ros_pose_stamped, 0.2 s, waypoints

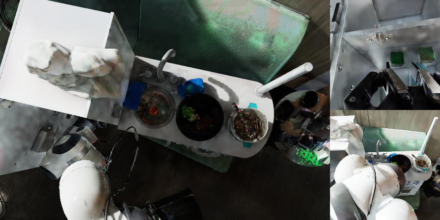R 683 -17 -28, 60 -55 -58, 69 72 3, 45. Camera 406 -201 1051, 16 -6 -99, -33 -95 0
pose: {position: {x: 0.6830, y: -0.0167, z: -0.0284}, orientation: {x: 0.338, y: 0.823, z: -0.156, w: 0.429}}
gripper: {position: 0.0450}

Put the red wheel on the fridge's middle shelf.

pose: {position: {x: 0.6413, y: -0.0064, z: -0.0097}, orientation: {x: 0.337, y: 0.850, z: -0.151, w: 0.375}}
gripper: {position: 0.0447}
